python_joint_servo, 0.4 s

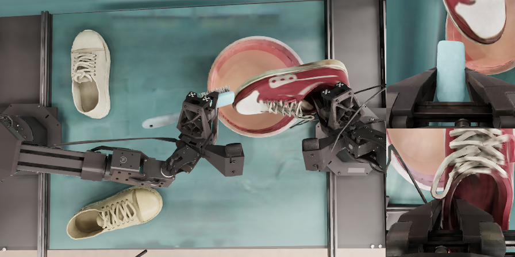R joints 14 -46 54 -39 75 -7, 91 -294 198, 57 28 -78, 68 38 63, 11. L joints -9 17 -3 62 61 -26, 82 -61 225, 70 -48 -53, -64 -9 -76, 30. Camera 4 -9 854, 3 0 -100, 0 -100 0
right.servo_j([0.236, -0.811, 0.951, -0.679, 1.313, -0.131])
right.gripper.move(0.011)
left.servo_j([-0.161, 0.304, -0.047, 1.086, 1.062, -0.453])
left.gripper.move(0.030)

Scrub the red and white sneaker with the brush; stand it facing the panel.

right.servo_j([0.142, -0.858, 0.845, -0.428, 1.380, -0.382])
right.gripper.move(0.000)
left.servo_j([-0.012, 0.470, -0.352, 0.693, 1.118, -0.267])
left.gripper.move(0.000)
